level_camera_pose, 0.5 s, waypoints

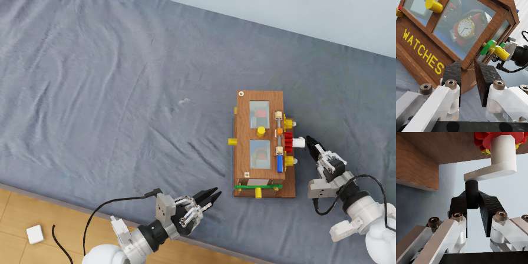R 261 1314 421, -48 22 85, 1 -97 26, 13. L 40 1304 295, 82 1 57, 50 -50 -71, 15. Camera 1417, 0 95 32, 100 0 0
R565828355452522585501403526013 L510826324582501557550450429015

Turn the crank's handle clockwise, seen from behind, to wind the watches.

R565828345452523585500404526008 L510826324582501557549450429015
